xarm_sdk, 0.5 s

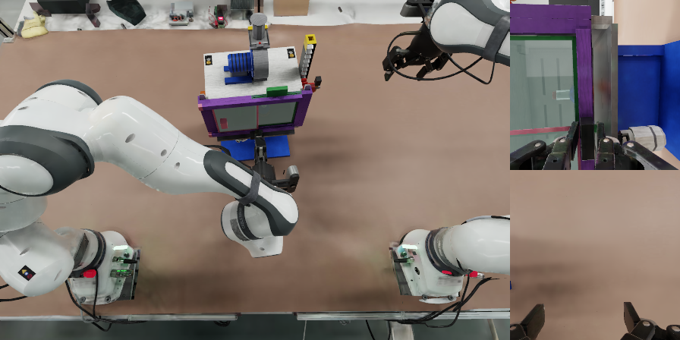R 444 -388 331, 0 0 -100, 1 -100 0, 84. L 325 17 216, 99 8 -13, -13 -2 -99, 21. Camera -51 23 935, 35 0 -94, 0 -100 -1
right.set_servo_cartesian([444.2, -388.1, 331.4, -179.9, 0.0, 0.9])
right.set_gripper_position(827)
left.set_servo_cartesian([325.0, 17.1, 215.8, -97.4, -0.4, -85.2])
left.set_gripper_position(209)

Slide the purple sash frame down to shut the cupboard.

right.set_servo_cartesian([444.5, -388.1, 331.3, -179.9, -0.1, 0.9])
right.set_gripper_position(828)
left.set_servo_cartesian([322.8, 14.5, 194.7, -98.2, 0.2, -84.2])
left.set_gripper_position(203)
